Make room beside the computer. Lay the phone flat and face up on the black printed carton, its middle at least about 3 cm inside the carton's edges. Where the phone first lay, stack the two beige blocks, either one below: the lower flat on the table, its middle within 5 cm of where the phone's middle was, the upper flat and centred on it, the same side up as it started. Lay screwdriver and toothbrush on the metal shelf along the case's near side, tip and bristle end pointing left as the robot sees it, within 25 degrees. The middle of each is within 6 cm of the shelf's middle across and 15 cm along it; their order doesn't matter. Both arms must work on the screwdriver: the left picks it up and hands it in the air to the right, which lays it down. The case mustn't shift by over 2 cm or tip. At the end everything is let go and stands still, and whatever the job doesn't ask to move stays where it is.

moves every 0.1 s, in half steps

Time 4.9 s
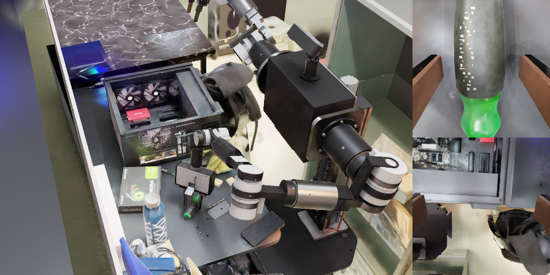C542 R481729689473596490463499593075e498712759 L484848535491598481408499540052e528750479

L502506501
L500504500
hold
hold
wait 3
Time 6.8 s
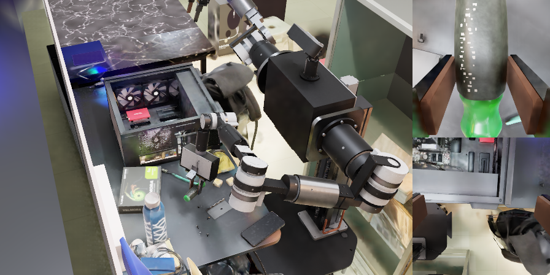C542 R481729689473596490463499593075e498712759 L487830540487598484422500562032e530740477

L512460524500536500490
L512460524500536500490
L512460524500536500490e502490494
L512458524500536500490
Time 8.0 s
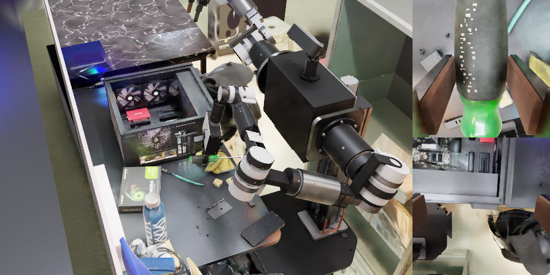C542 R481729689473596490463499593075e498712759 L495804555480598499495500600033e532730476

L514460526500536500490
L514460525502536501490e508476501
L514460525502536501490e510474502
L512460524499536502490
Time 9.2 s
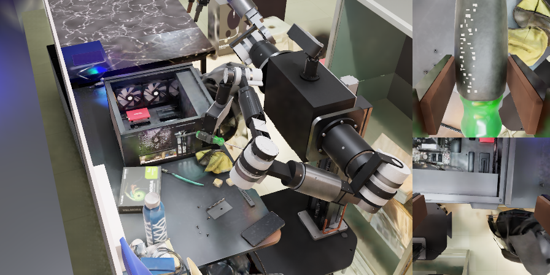C542 R481729689473596490463499593075e497711758 L500788565482598509544500590032e535724478

hold
R497502484499502497500e495494492
R493506440497504486500e477478466
R486516384494510472500e455460427
R484532334493518461500e434452392
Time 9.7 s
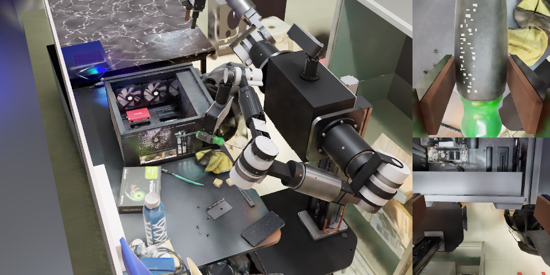C542 R479732670486598487470508595075e491707747 L500788565482598509544500590032e535724478

R488552294494526453500e419456358
R494574267497534445500e412470330
R503596253500542442500e415488312
R516616254506548445500e424512305
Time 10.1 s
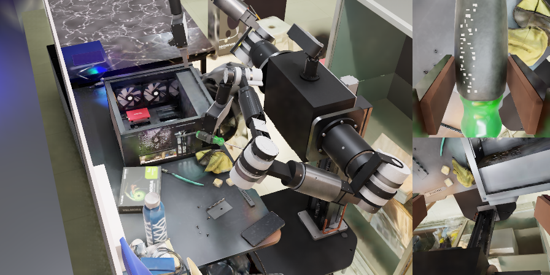C542 R478748619522596482504517598075e474702712 L500788565482598509544500590032e535724478

R527628269510548450500e438532308
R535628293512546457500e456546323
R537616328513540466500e471550350
R533592373512530475500e485544387
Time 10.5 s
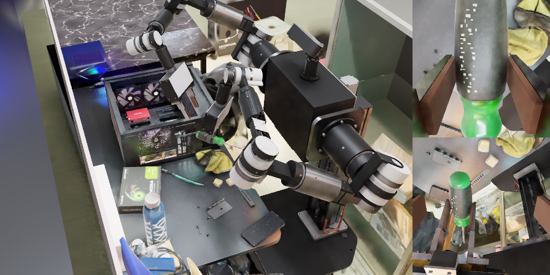C542 R485773578543588478540504592075e465709679 L500788565482598509544500590032e535724478

R523556427508518486500e492528435
R509524476502506494500e498510478
R501504496
hold
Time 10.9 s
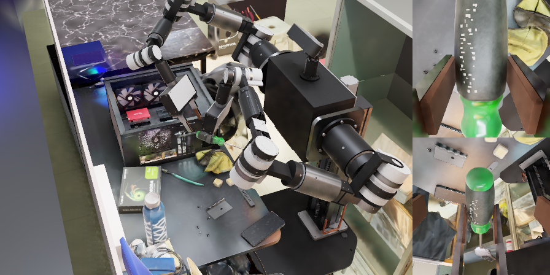C542 R487778572545586478544500590075e464713671 L500788565482598509544500590032e535724478

hold
hold
R513526494e498506495
R537572482e491522484
R541578481e490526481
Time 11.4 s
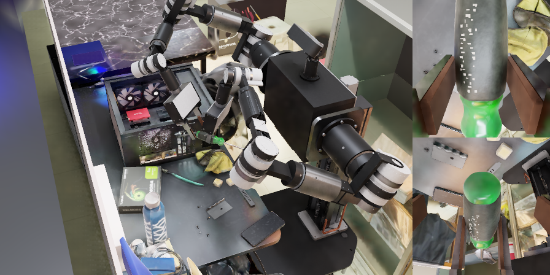C542 R491787569545586477544501590075e464715670 L500788565482598509544500590032e535724478

R522538493e495514490
R506508500
hold
hold
hold
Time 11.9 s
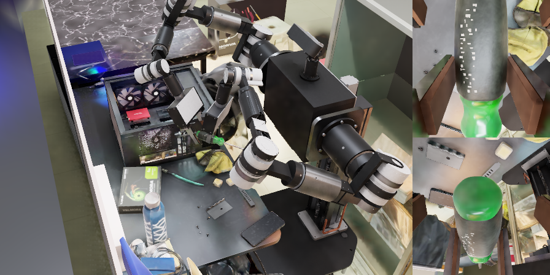C542 R493790569545586478544500590075e463716669 L500788565482598509544500590032e535724478

R498500499500500500460
R500500500500500500460
R500500500500500500460
R500500500500500500461
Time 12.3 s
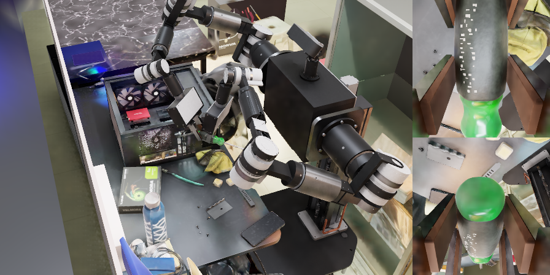C542 R493790569545586477544500590029e463716669 L500788565482598509544499590032e535724478

R500500500500500500472
R500500500500500500472
R500500500500500500472
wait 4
L500500500500500500519
L500500500500500500519
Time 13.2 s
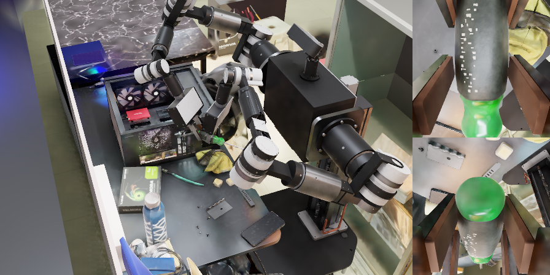C542 R493790569545586477544500590029e463716669 L500788565482598509544500590044e535723478

L500500500500500500513
hold
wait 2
L504476495
L508452490
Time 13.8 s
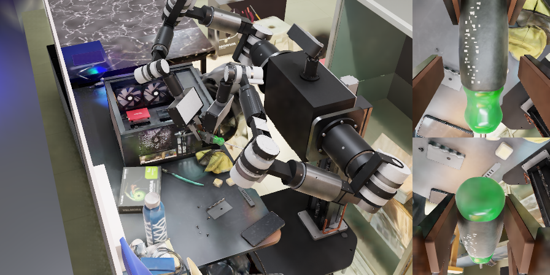C542 R493790569545586477544500590029e463716669 L501785564482598509544500590051e536722477

L510442480
L512442468
L509452460
L505460457e523468462
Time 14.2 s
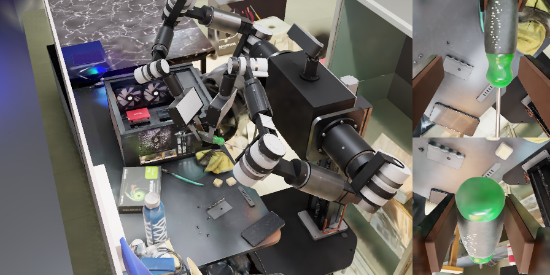C542 R493790569545586477544500590029e463716669 L503774557482598509544500590051e539717472

L503478475e517476477
L500494494
hold
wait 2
L499508491501498498500e495510490
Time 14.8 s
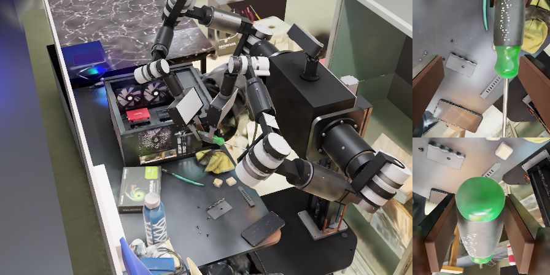C542 R493790569545586477544500590029e463716669 L503773555482598509544500590051e540716468

L497534463500492494500e487538467
L497572428500482487500e476574438
L503606403501474481500e474610415
L515634386500470477500e481640403
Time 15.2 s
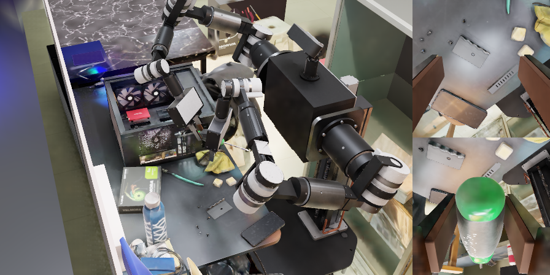C542 R493790569545586477544500590029e463716669 L504790538491599507529496596051e537733456

L533654378499468474500e495662395
L552664379497466473500e514672401
L570664389495468474500e532670409
L584652403494470476500e546656423
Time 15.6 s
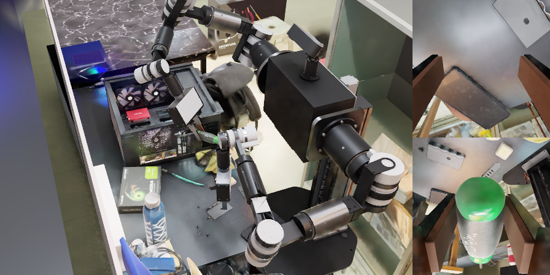C542 R493790569545586477544500590029e463716669 L516824513508600503504496600051e540766436

L585628421495474479500e554634437
L571594441496482483500e547600456
L544554468497490490500e530558477
L517520489499496497500e511522493
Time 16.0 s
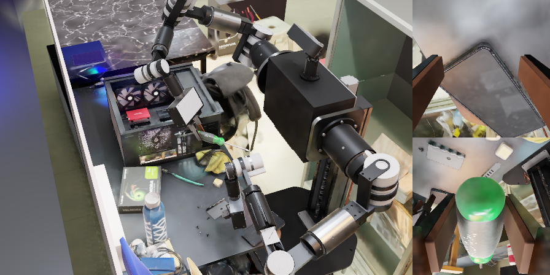C542 R493790569545586477544500590029e463716669 L528841503517599502492499600051e548785427

L503504499
hold
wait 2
R487500512501502503490e502492511
R453496546503508510490e505474543
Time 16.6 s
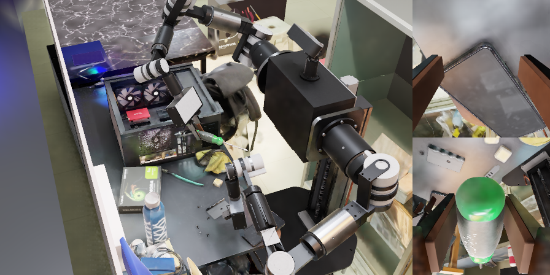C542 R490790572543587478546500589029e464714673 L528841503517599502492500600051e548785427

R409488594507516515490e512454586
R379480640510522519490e524440624
R367470683511528521490e541434659
R374464722509536521490e562438688
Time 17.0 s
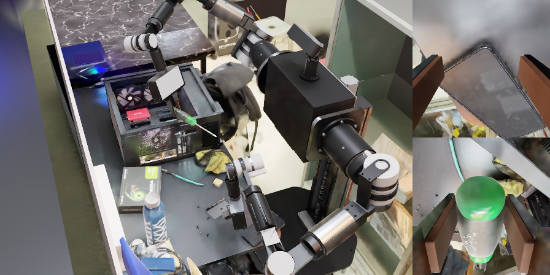C542 R465785605527594478561501579029e471703700 L528841503517599502492500600051e548785427

R399466746507540515490e584454707
R434476755503540508490e603480710
R475492747497538501490e617510706
R515514721491534496490e621542695
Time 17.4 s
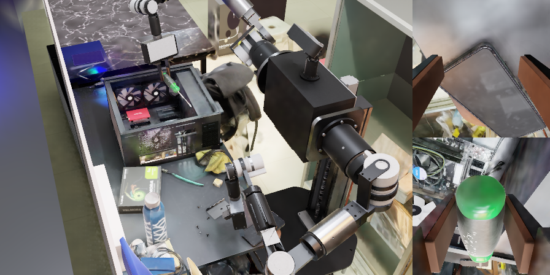C542 R454783658516595474581503559029e492701743 L528841503517599502492500600051e548785427

R542534683486528491490e617568672
R560548640483522487490e604586644
R568554598482516487490e589594615
R564552563482510487490e570590586
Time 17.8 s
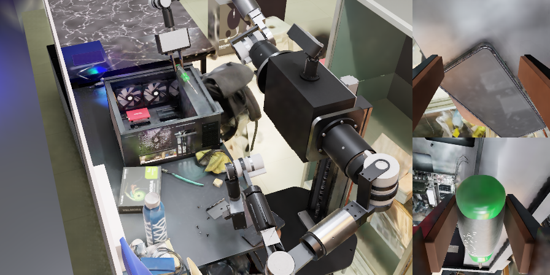C542 R467793686520590460589501546029e512717771 L528841503517599502492500600051e548785427

R551542534485506490490e549574557
R529524513491502495490e527544531
R509508504e509516510
hold
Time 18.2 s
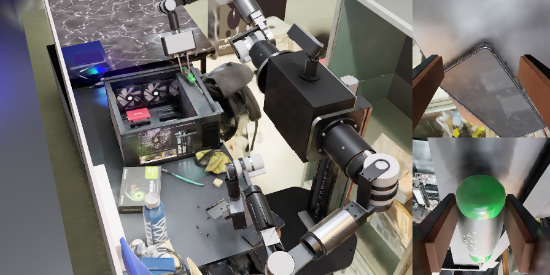C542 R472798689522586455590500544029e518726778 L528841503517599502492500600051e548785427

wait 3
R500502500
R500504500
R502504501
hold
R500504500
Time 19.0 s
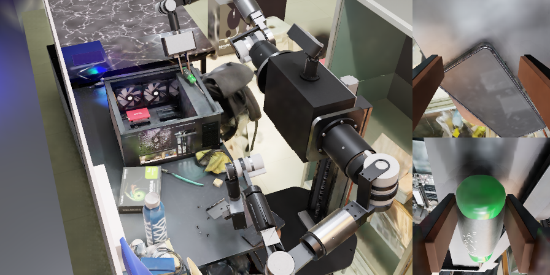C542 R473798689522586455590500544029e518726778 L528841503517599502492500600051e548785427

R500504500
R500506500
R500506500
hold
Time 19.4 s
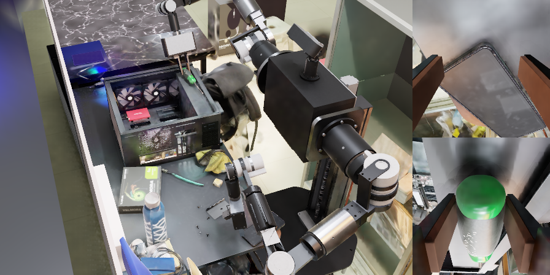C542 R473799689522586455590500544029e518727778 L528841503517599502492500600051e548785427

R500502500
R500504500
R500506500
R500506500
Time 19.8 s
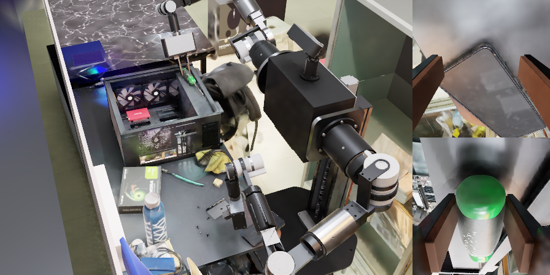C542 R473800689522586455590500544029e518727779 L528841503517599502492500600051e548785427

hold
R500504500
R500504500
R500504500
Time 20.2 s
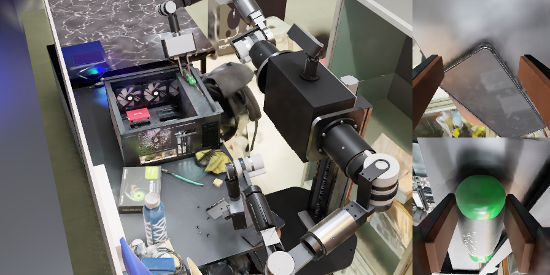C542 R473801689522586455590500544029e517727779 L528841503517599502492500600051e548785427

R500504500
R500504500
R500500500
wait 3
R500502500500500500514
R500500500500500500514
R500500500500500500509
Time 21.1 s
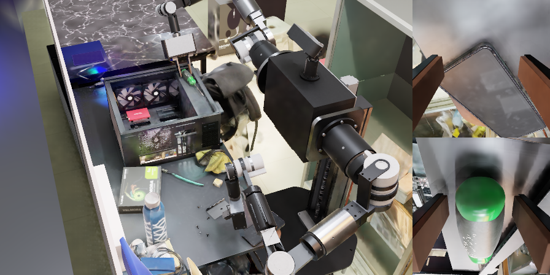C542 R473801689522586455590500544044e517727779 L528841503517599502492500600051e548785427

hold
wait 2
R500470500
R500440500
R498430499
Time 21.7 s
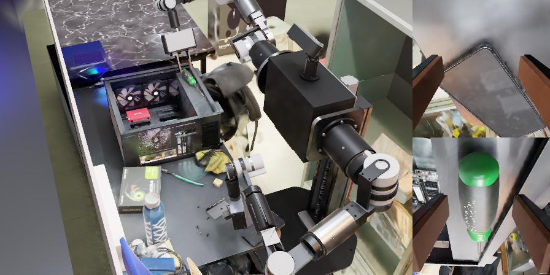C542 R473793689523586455590499544044e518725778 L528841503517599502492500600051e548785427

R498430499
R498460499
R498490499
hold
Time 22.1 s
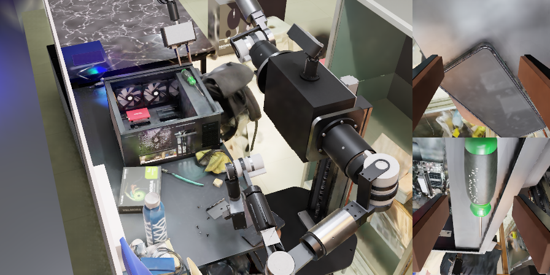C542 R473786689523586455590500544044e519721777 L528841503517599502492500600051e548785427

hold
R494496498502500501500e497494497
R481486495509500505500e487472482
R462476488517500511500e476444461
R445464475524498516500e462420436
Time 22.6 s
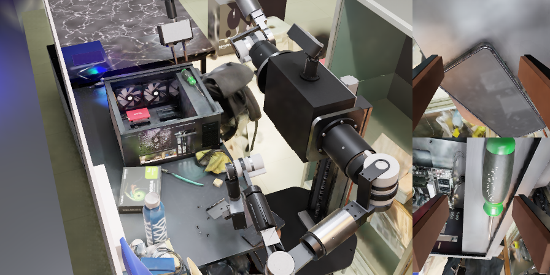C542 R466782687517591463590501545044e515714770 L528841503517599502492500600051e548786427

R434456454528496517500e447406409
R428452426531492520500e433400383
R430456392531486520500e420406354
R439468355529480519500e412420330
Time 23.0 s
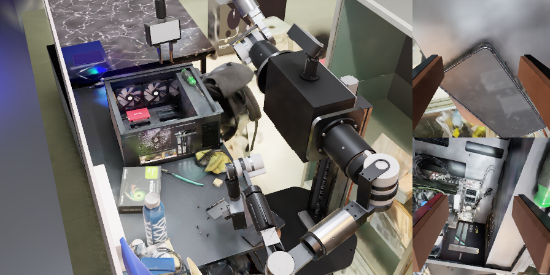C542 R451772668505599485586504552044e501695744 L528841503517599502492500600051e548786427

R456486321527474519500e411440310
R482508292522470515500e415464295
R514530276517466511500e423490289
R545548273511464506500e437514292
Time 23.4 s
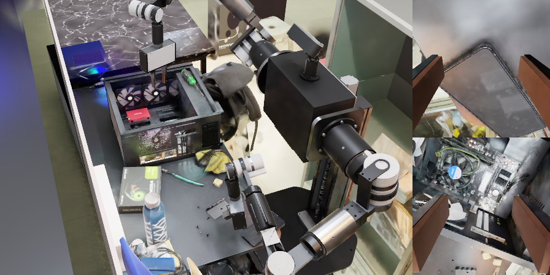C542 R450775623495600499571504570044e484688701 L528841503517599502492500600051e548786427

R572562281506466500500e452534304
R594568302503470497500e467548321
R605566330502472494500e481552345
R600558365500478494500e492550373
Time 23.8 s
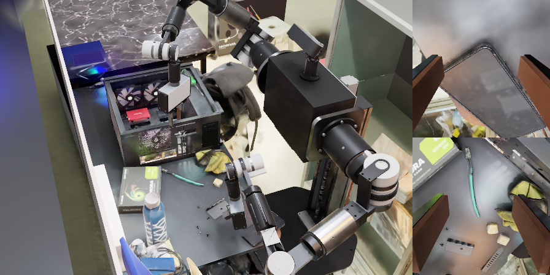C542 R469788584497600500555501584044e477697667 L528841503517599502492500600051e548786427

R584544403498484493500e500540410
R550526446500490496500e502524449
R518510481e501510481
R503502497
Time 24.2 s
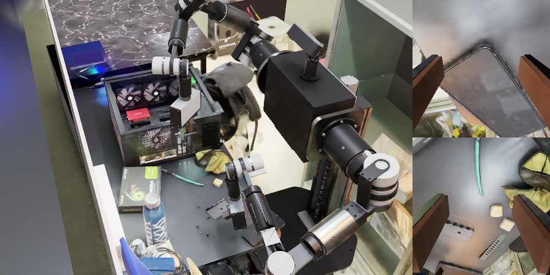C542 R478792574500600500550500587044e477702655 L528841503517599502492500600051e548786427

hold
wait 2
R493532497e489516494
R473612492500502500500e467554479
R463696495e450596464
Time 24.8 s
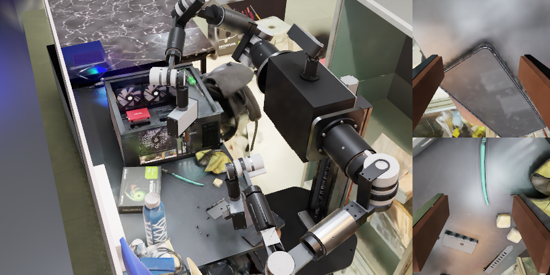C542 R473809572499600499551501586044e473709653 L528841503517599502492500600051e548786427

R479738505e445620458
R501720515503496499500e457616462
R511646517501494496500e475580476
R507558509e490532492
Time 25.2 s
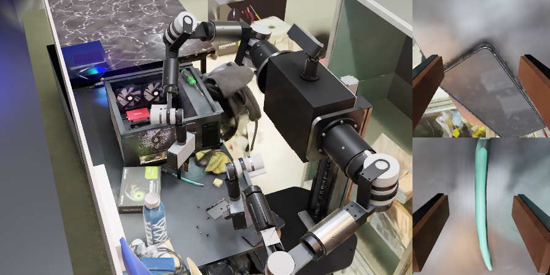C542 R473846574501600499549500587044e465728647 L528841503517599502492500600051e548786427

R501510503
hold
hold
hold
R500502500500500500487
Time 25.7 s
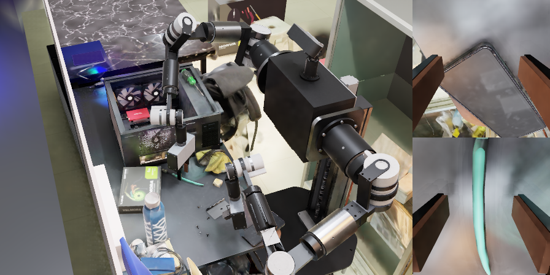C542 R473846574501600500549500587040e465729647 L528841503517599502492500600051e548786427

R500504500500500500487
R500504500500500500495
R500506500
R500506500
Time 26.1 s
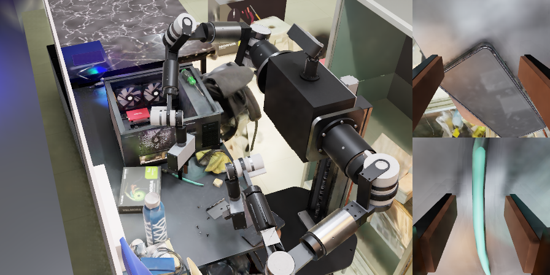C542 R473847574501600500549500587033e465730646 L528841503517599502492500600051e548786427

R500506500
R500504500
R500504500e492516503
R500506500e492518505
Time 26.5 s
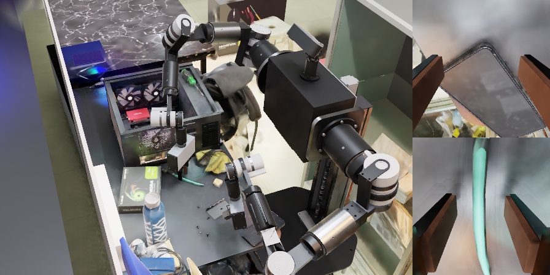C542 R473848574501600500548500587033e464731647 L528841503517599502492500600051e548786427

R501506498
R500504500
R500504500
R500506500
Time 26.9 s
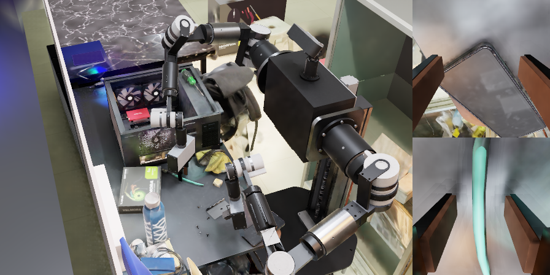C542 R473849574501600500548500587033e464733647 L528841503517599502492500600051e548786427

R500506500
R500506500
R500506500e492516503
R500506500500502500500e492518503
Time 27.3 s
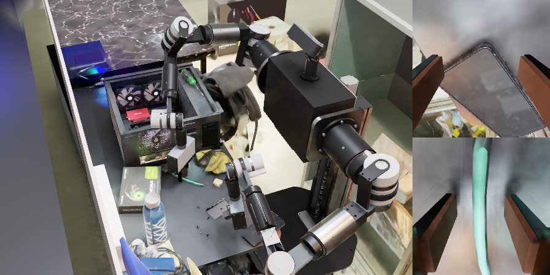C542 R472850574501600500549500587033e463734647 L528841503517599502492500600051e548786427

R501504498
R500504500
R500506500
R500506500
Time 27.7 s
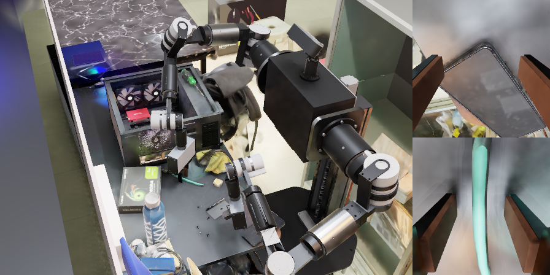C542 R473851574501600500549500587033e463736647 L528841503517599502492500600051e548786427

R500504500
R500504500
Re495514502
R500504500e494516504
